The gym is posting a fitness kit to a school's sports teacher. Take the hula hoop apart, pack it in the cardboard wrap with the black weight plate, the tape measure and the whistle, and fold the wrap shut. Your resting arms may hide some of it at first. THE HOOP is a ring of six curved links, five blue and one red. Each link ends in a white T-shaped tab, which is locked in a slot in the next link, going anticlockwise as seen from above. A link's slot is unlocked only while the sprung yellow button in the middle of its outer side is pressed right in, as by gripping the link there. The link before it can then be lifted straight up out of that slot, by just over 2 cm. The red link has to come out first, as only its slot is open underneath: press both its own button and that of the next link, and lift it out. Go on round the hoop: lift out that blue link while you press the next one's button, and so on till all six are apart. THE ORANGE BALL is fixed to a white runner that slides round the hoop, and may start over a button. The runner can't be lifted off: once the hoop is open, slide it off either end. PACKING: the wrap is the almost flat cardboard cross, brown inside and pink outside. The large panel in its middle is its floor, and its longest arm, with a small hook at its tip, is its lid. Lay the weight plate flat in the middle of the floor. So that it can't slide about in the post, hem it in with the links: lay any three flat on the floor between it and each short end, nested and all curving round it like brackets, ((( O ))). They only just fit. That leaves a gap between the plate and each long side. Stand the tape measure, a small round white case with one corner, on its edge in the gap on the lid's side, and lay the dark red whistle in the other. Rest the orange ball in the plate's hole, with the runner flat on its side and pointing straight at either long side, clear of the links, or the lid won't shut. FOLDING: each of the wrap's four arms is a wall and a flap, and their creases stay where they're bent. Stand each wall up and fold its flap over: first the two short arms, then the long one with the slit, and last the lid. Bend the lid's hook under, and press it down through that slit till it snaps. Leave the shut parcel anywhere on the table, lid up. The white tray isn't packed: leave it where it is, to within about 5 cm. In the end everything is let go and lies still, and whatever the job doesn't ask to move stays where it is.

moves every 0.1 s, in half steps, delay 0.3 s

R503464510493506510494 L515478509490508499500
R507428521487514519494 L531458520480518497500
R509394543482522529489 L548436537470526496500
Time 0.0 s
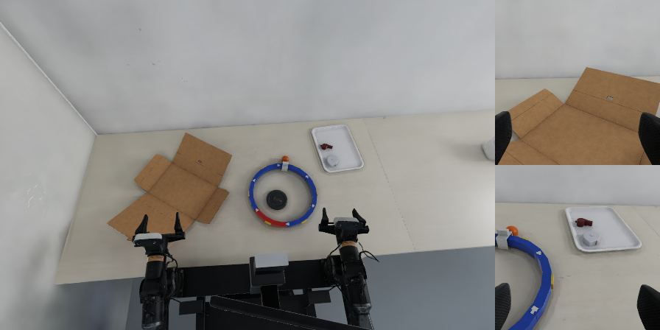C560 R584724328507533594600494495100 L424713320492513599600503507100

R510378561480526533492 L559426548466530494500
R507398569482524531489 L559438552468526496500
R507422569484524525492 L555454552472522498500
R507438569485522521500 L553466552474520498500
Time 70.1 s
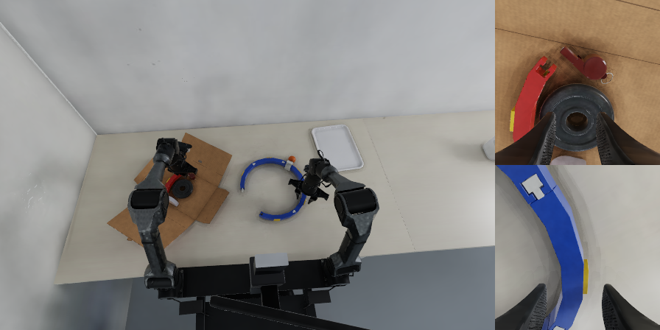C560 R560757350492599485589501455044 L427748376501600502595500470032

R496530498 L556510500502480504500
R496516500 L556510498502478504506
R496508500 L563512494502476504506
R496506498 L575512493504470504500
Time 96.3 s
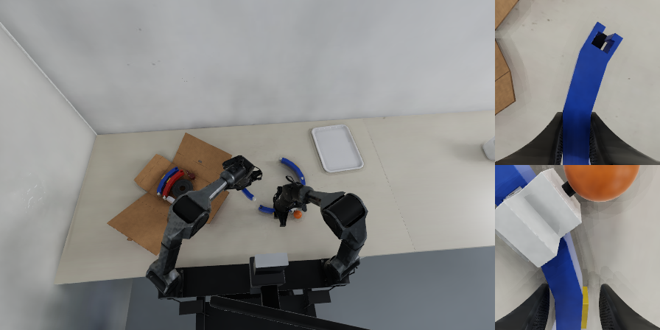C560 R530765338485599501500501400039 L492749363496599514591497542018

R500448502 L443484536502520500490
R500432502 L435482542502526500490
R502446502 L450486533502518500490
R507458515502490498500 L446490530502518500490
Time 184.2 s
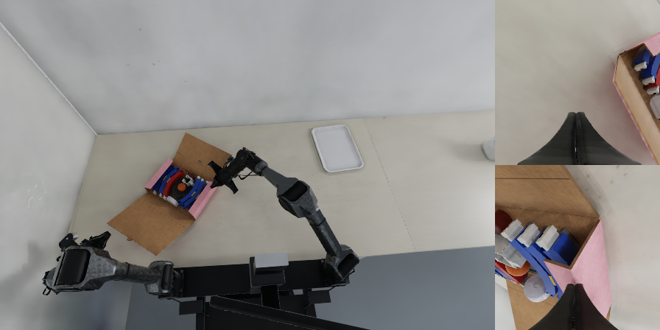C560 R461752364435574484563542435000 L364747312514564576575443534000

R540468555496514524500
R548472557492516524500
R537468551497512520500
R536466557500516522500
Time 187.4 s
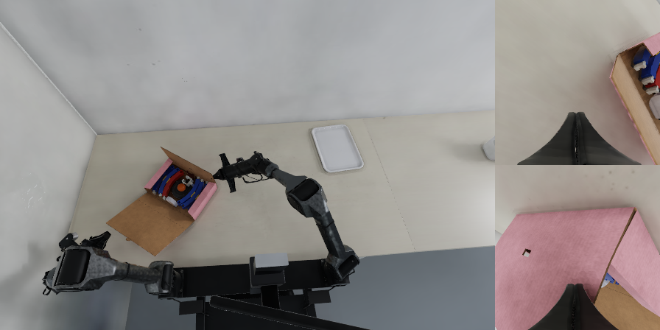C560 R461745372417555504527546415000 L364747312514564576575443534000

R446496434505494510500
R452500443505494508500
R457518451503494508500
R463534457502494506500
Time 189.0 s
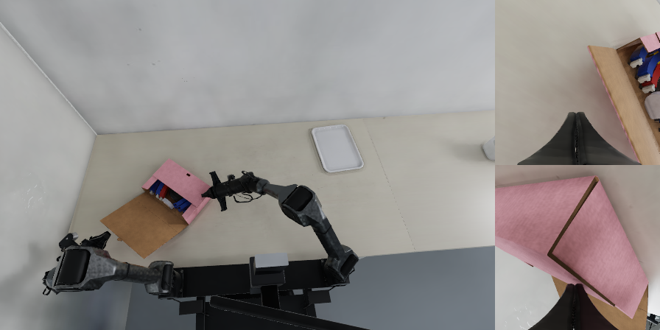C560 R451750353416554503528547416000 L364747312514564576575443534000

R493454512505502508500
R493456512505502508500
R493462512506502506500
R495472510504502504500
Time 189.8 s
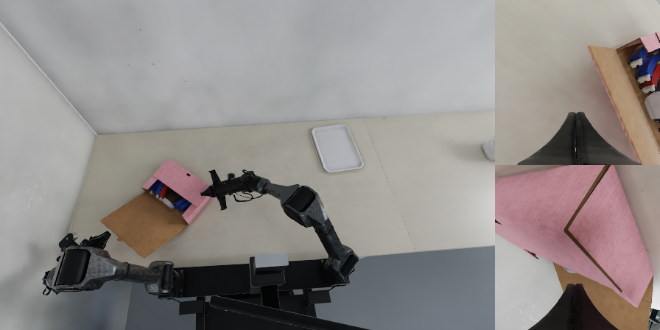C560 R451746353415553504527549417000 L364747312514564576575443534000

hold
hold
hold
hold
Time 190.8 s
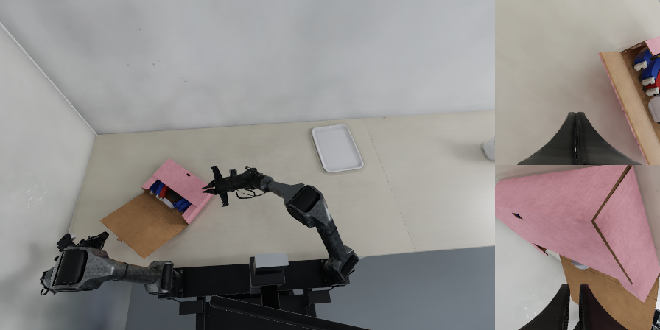C560 R455741357415553507527554420006 L361748312513564576574443535000

R580478499527484484507 L490502529
R582480496525482482507 L494500530
R581482494525482482500 L498500530
R583486490525484482505 L504500530
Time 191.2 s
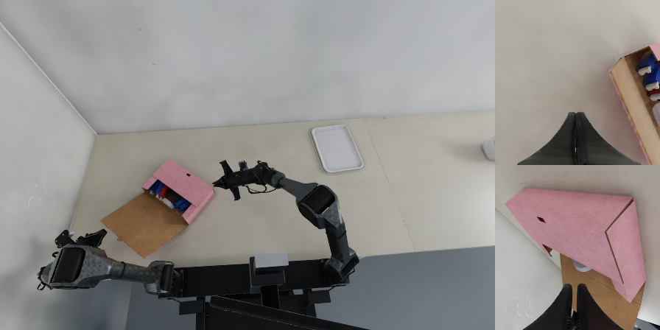C560 R466735360418556511534563430006 L359749315515565575575443534000

R585490488525484482505 L508500531
R585492488523484480500 L510500529
R585494486524484478500 L514476531502500500500
R587496482522484477500 L518454535
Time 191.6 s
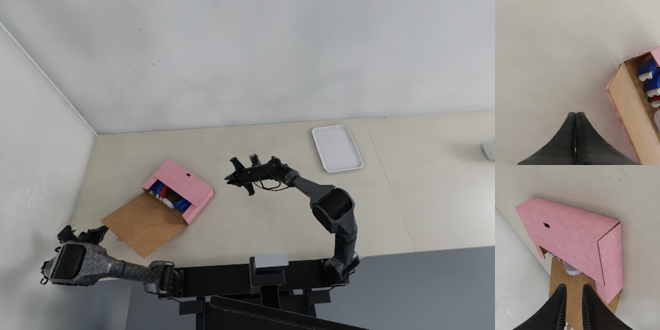C560 R480729361423561516544570443014 L360750319515565575575443534000

R586498480522484477500 L519438537
R588502478522484477508 L527434542
R588504476522484475508 L535432546
R586504474520484475500 L539434549
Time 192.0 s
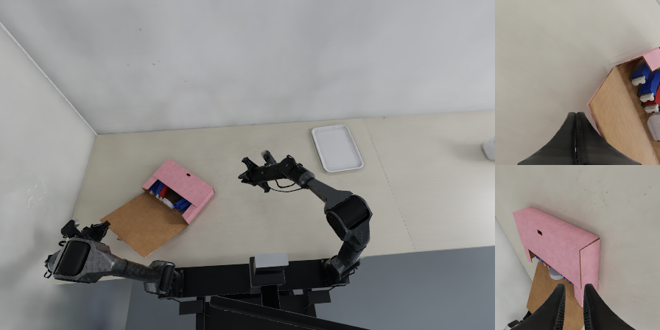C560 R492726361427566520553572454015 L362748323515565575575443534000

R586506470518484473505 L542438553504504498500
R588510468518484473505 L546442555
R586512468516486473500 L548446555
R587514466516486471505 L550450560
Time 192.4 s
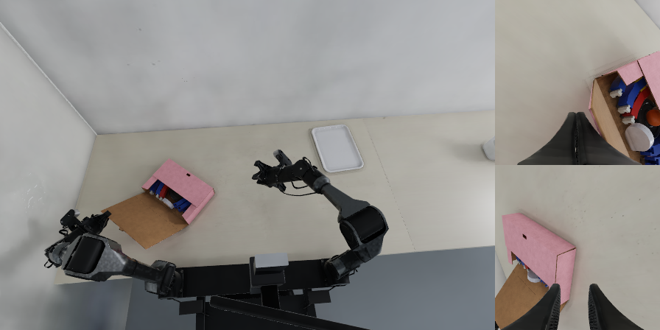C560 R508723359435572526564570469024 L366737330514565575575444535000

R587514464516486469505 L550454562
R587516464514486469500 L548458563
R585520462512486469500 L550464566
R585520460512486469500 L551468568
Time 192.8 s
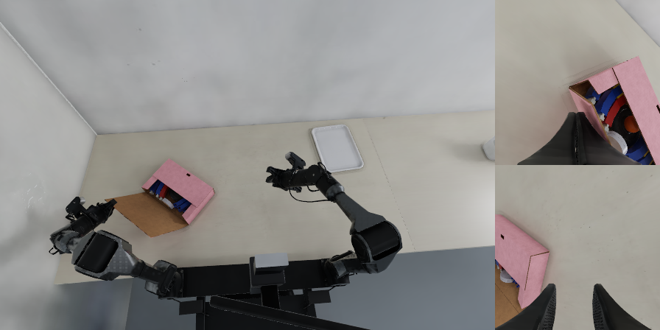C560 R523723355443577531575563479030 L373731338515565575575443534000

R583520460512486469500 L553470568506502498500
R583522458510488469508 L553476568506502498500
R583524456510488467508 L555482568
R581526455508488466500 L553486568
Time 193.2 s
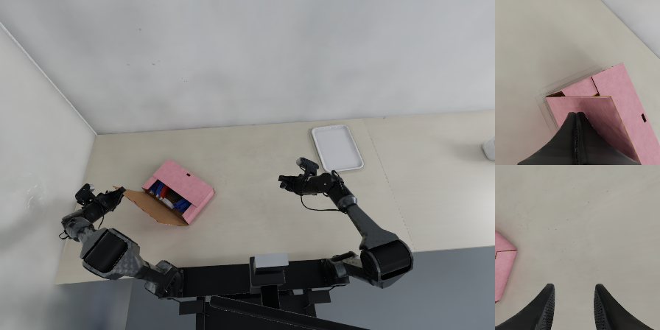C560 R537723350454581535584552489031 L380727348515565574575444534000

R581526455506488466505 L553490568
R581526453506490466505 L553492570504502498500
R577526453504490466500 L551496568
R578528451502490464505 L551506570
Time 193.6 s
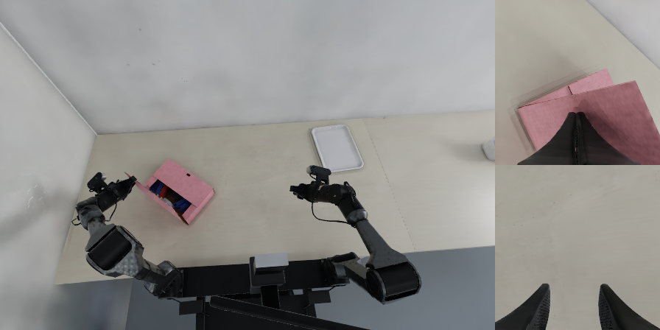C560 R550725344466585541592539496040 L388726358516565574575444533000

R578530449502490464505 L551514574
R569528453500492466500 L546516567504502496500
R559526458500492470500 L544526565
R553524462498494474500 L542534565504504498500
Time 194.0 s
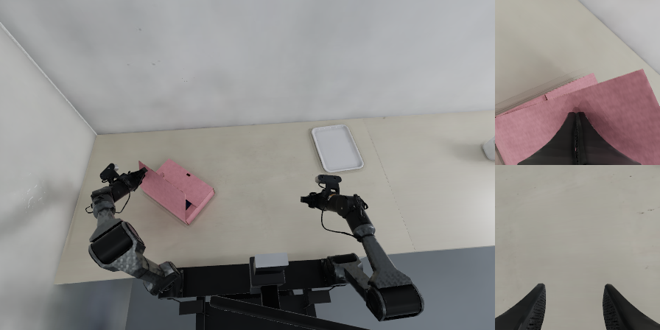C560 R563727338480587545598522501046 L395729368516565574575443534000

R542522467498494478500 L536534559504504500500
R526520476495494486500 L532542554504504502500
R513516485495496492500 L529552550506502502500
R507514488494496496500 L521536538
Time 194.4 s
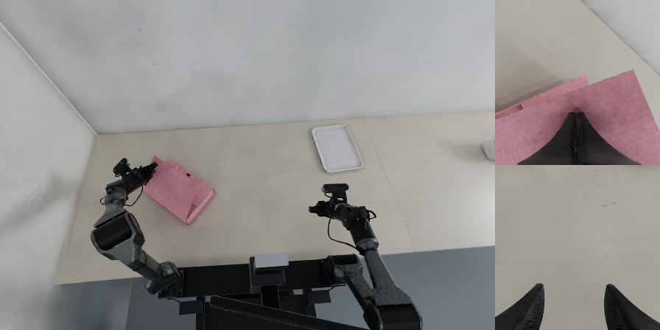C560 R573729332492588547600507504047 L402736377518565574574442534000

R505512490494496498500 L512516523
R503512490494496498500 L504472504
R501512490494496498500 L500440494
R499512492 L500436494
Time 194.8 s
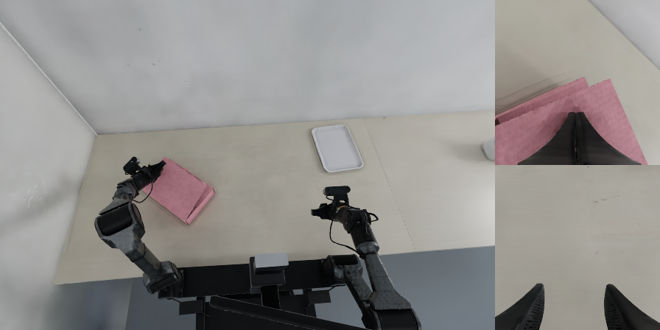C560 R575730331495588547600504504047 L405743382518565574574442533000

R498508496 L522430507502508498500
R500504498 L547430519501514492500
L564428524499518490500
L555442520501516492500
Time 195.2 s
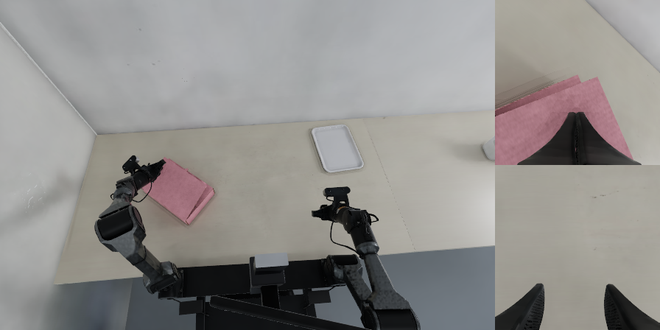C560 R575731330495589546600503505047 L406739381518566573574442534000

L561450516494514494500
L569454513490514493500
L575454513486514493500
L582462504478514495500
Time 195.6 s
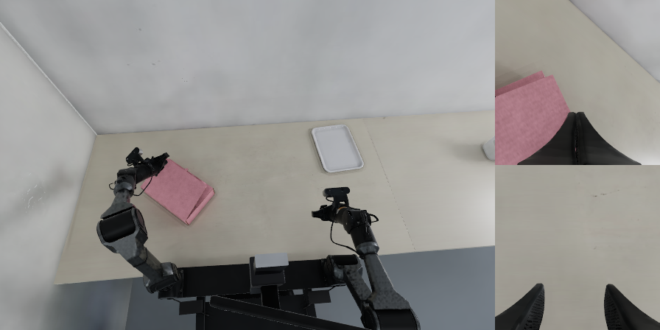C560 R575731330495589545600502506047 L413732384526566570573439530000

L584472496470512496500
L563480494476508498500
L557496488472502502500
L557506484465500508500
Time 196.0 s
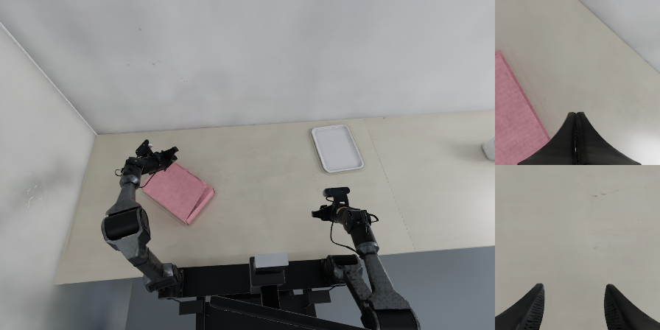C560 R575731330495589545600502506047 L427727385535572560573439531000

L553508482461492513500
L546510479461488517500
L527504484466480524500
L511496491472474528500
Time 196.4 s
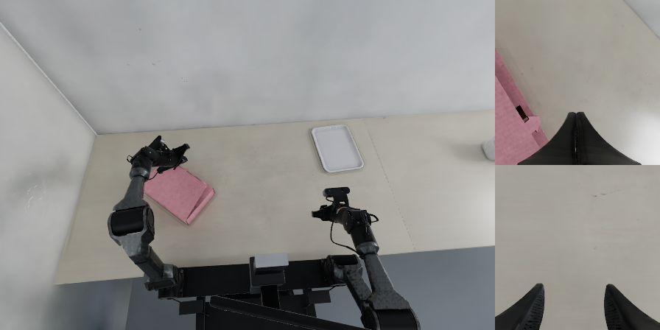C560 R575731330495589545600502506047 L437728382535582545574446541000

L494484498482468531500
L484476505488464531500
L477472510496466528500
L477472512500472522500
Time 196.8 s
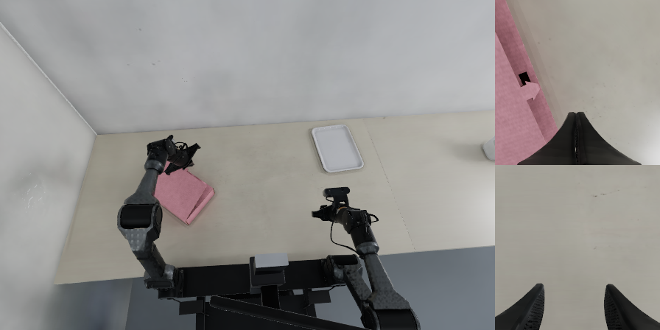C560 R575731330495589545600502506047 L442730379523593530575464556000

L479474511503478516500
L483476511505482514500
L487476511505484512500
L489476511505486510500
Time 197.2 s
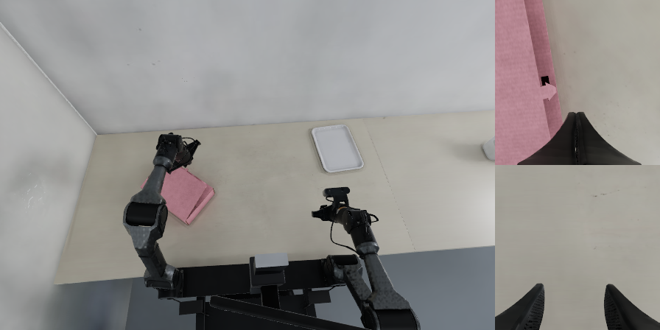C560 R575731330495589545600502506047 L439727379501597526567480572000

L489474511505486510500
L491478509505490508500
L495482508506494504500
L499486508
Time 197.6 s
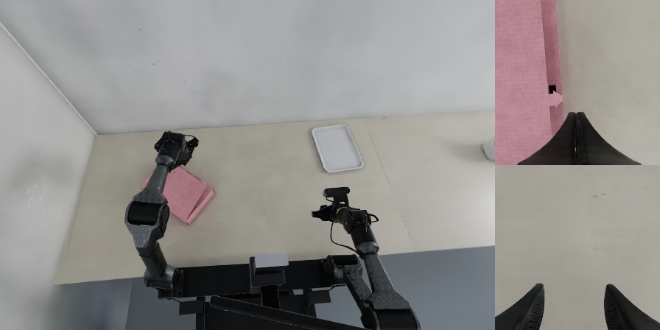C560 R575731330495589545600502506047 L437725380493596526561483577000

L502488506
L502488506
L502486506
L502488506
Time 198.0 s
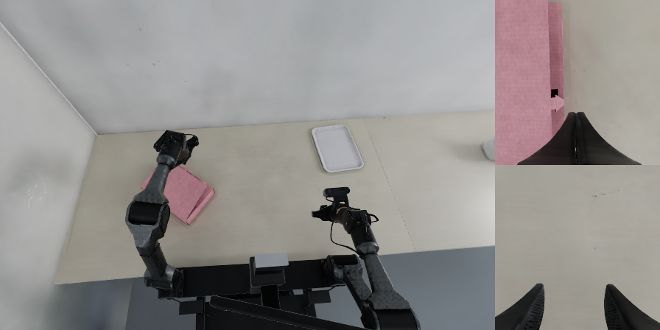C560 R575731330495589545600502506047 L436724380490596527559484579000

L500490506
L500492504
L500494502
hold
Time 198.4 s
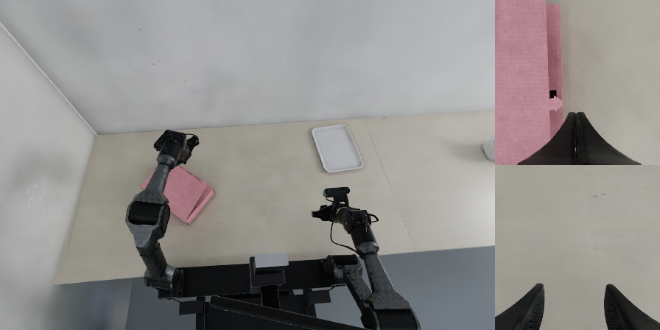C560 R575731330495589545600502506047 L436723381489596527559484579000

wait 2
L487522489492498501500
L471546478484496503500
L460570467476496504500
L455588459470496506500
L464572467476496504500
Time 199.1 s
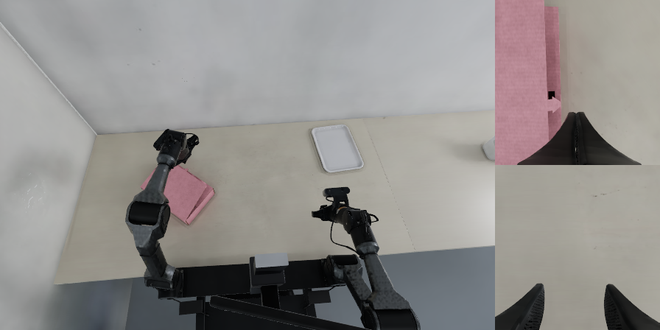C560 R575731330495589545600502506047 L436723381489595528559483579000

L476564476482498503500
L483562483484498501500
L496554498488500501500
L507544513492502501500
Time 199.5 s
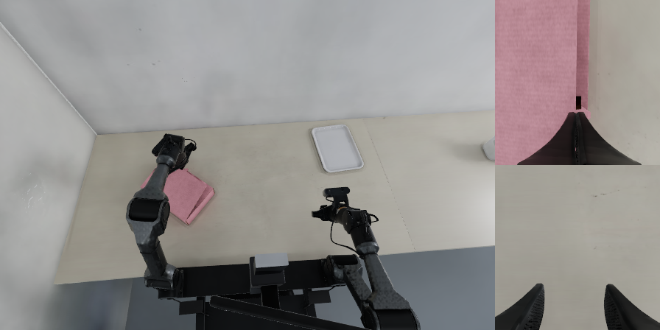C560 R575731330495589545600502506047 L431733376487598517557493582000

L516528525
L520514531
L518520523
L513530513
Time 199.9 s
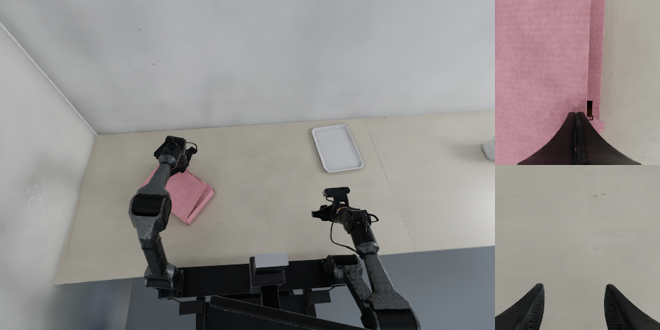C560 R575731330495589545600502506047 L431739376486598511557499582000

L502536502
L496538496
L489530487
L483528479
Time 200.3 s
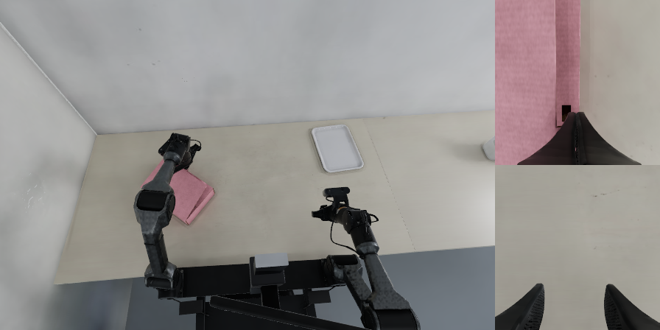C560 R575731330495589545600502506047 L433741380486598512557498582000

L485520481
L489510489
L489506491
L489508491
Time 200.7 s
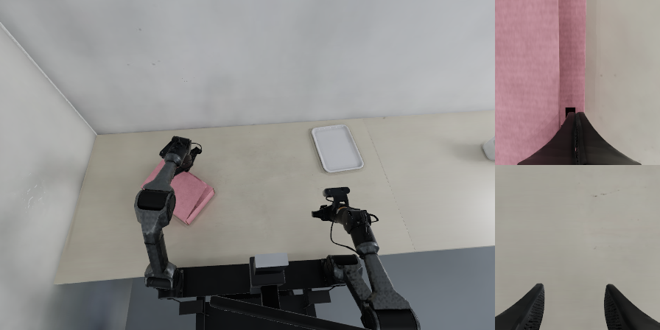C560 R575731330495589545600502506047 L433745379486598512558499581000

L500500502
L509492513
L507472513500498500500
L506458506502498498500
L495458490
L487458479
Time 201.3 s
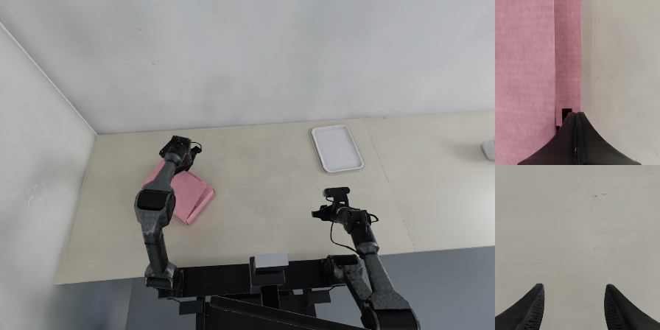C560 R575731330495589545600502506047 L433743381486598513558497582000

L480478469
L473502458494498500500
L482530467492498499500
L493544485
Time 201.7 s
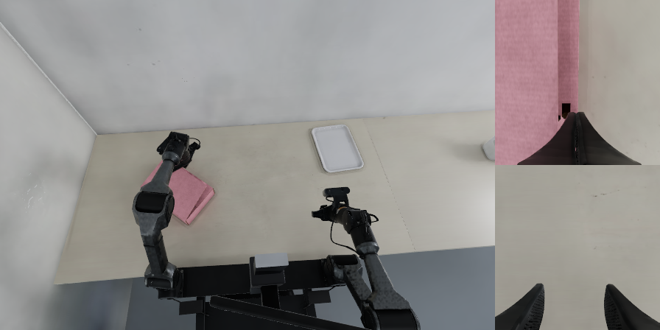C560 R575731330495589545600502506047 L433737381486598515557496582000

L502550502
L506556506
L506558504
L504556502
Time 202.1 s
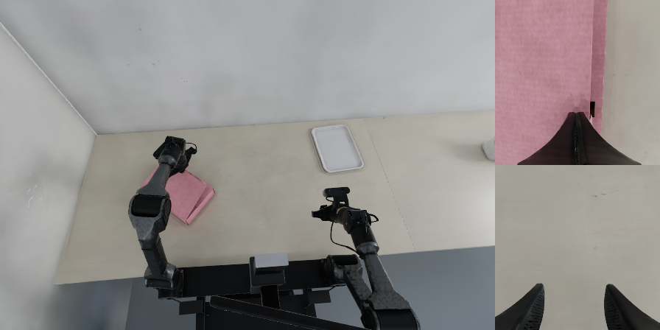C560 R575731330495589545600502506047 L430739375485598512557499582000

L502556500
L500556498
L499554490492500499500
L499550484490500499500
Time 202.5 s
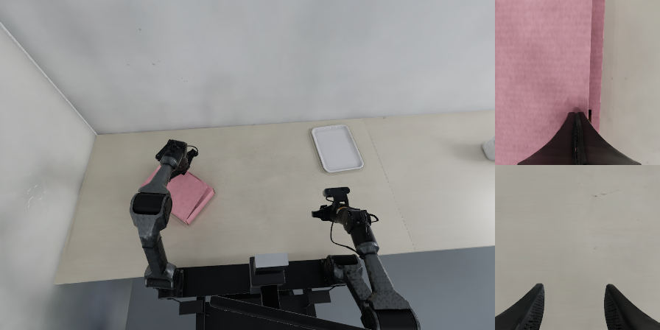C560 R575731330495589545600502506047 L430745377486598513557497582000

L500548478486500501500
L500550472484500501500
L500550470484498499500
L500554466482498499500
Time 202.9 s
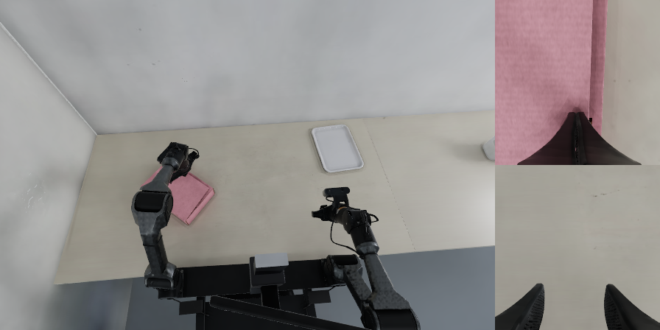C560 R575731330495589545600502506047 L430750377486598513557497582000

L501562460478498500500
L501568454476498500500
L501566456476498500500
L501568454476498500500
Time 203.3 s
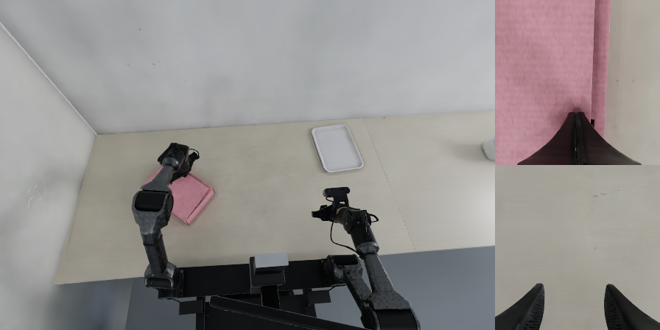C560 R575731330495589545600502506047 L430751376486598512557498582000

L501566452476498498500
L501570450474498498500
L502572448474498500500
L500576446472498500500
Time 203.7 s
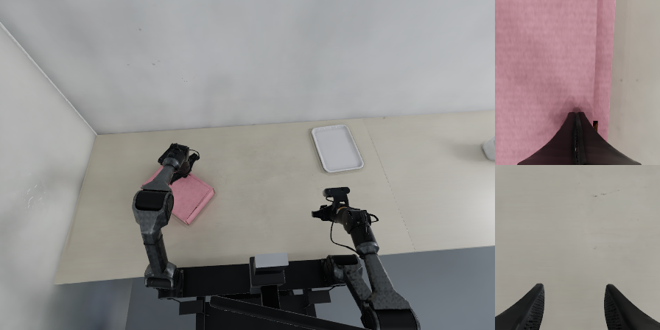C560 R575731330495589545600502506047 L430752376486598511557499582000

L500580442470498500500
L502580442470498500500
L500580442470498500500
L500580442470498500500
L500580442470498500500
L500580442470498500500
L500580442470498500500
L500580442470498500500
L500580442470498500500
L500580442470498500500
L501550454476498500500
L500520466482498499500
L499482480490500499500
L501446492496500500500
L502410500508500499536
L503380510520502497536
L504388504520504495540
L504406498516504495529
L504446496508502497516
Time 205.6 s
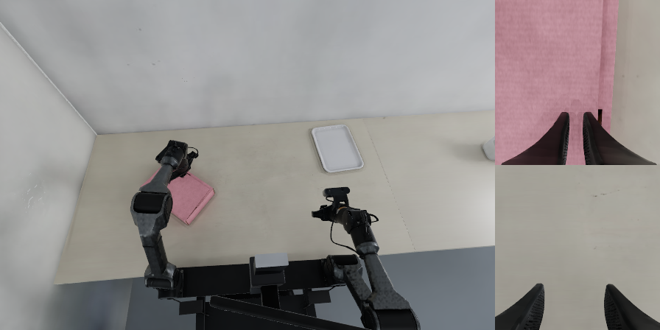C560 R575731330495589545600502506047 L430743375485598511556500583021

L504474496502500496505
L504494498
L506498498
L506498498
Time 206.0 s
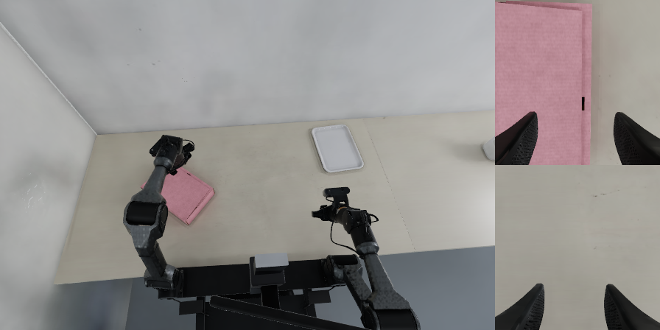C560 R575731330495589545600502506047 L430729376486597520558491581060

L504498498
hold
hold
hold
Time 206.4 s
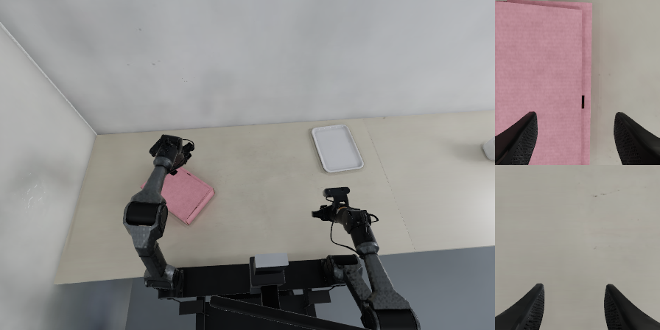C560 R575731330495589545600502506047 L430729375487597520558491581060

hold
hold
hold
hold
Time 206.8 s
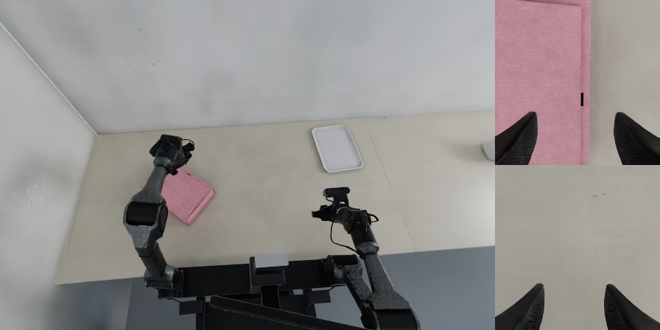C560 R575731330495589545600502506047 L431729375488597520558491581060

hold
hold
hold
hold
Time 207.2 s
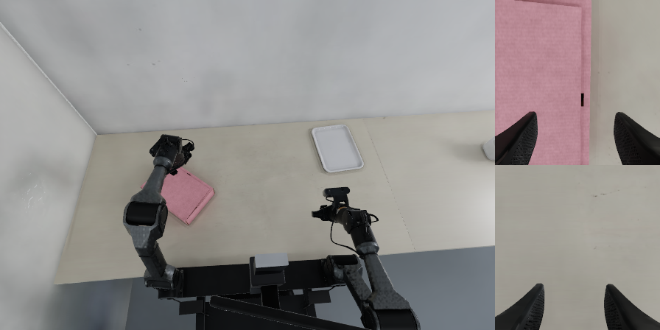C560 R575731330495589545600502506047 L431729375488597520558491581060

hold
hold
hold
hold
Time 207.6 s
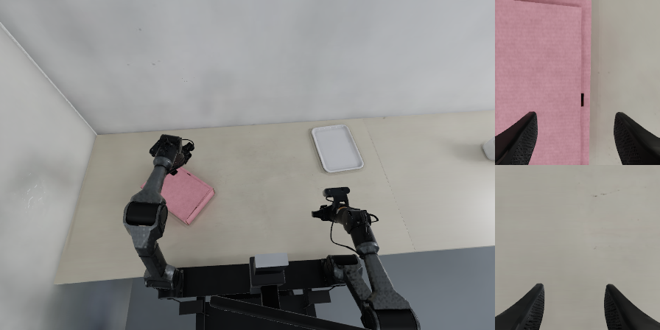C560 R575731330495589545600502506047 L431729375488597520558491581060

done
